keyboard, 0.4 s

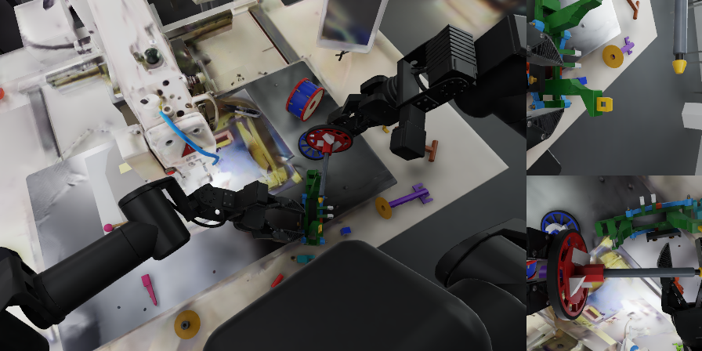R 145 528 332, -45 89 9, -87 -46 18, 20. L 85 664 163, 86 50 -6, -7 0 -100, 51. Camera 757, 0 92 39, 100 0 0

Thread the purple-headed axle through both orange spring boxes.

R> x20 L> d6 f4 e1 x11
